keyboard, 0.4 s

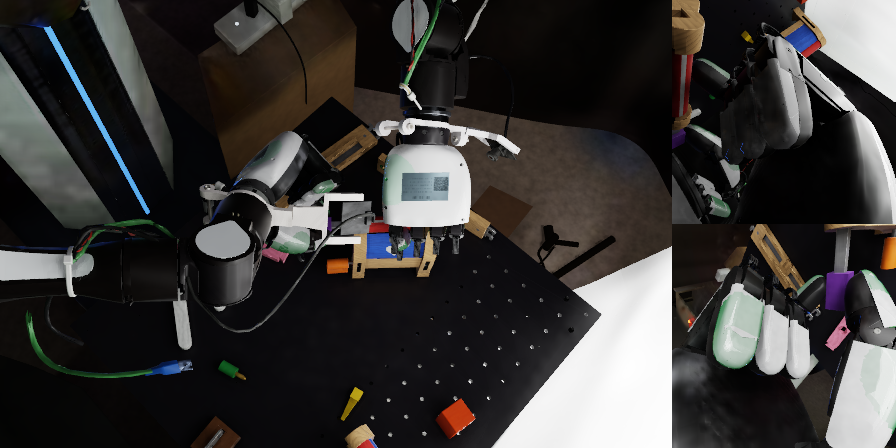R -17 788 350, 19 98 -7, 1 -8 -100, 14, tips 38 92 69, 39 52 72, 24 75 5, 40 72 -8, 55 70 -19. L 82 788 352, -32 95 1, 2 2 -100, 16, tips 17 -94 80, 18 -50 80, 14 -73 18, 31 -73 7, 48 -74 -3. Camera 913, 0 91 41, 100 0 0

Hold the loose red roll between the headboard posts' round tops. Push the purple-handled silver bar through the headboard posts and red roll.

R> d5 x14 L> d1 r1 w2 x16
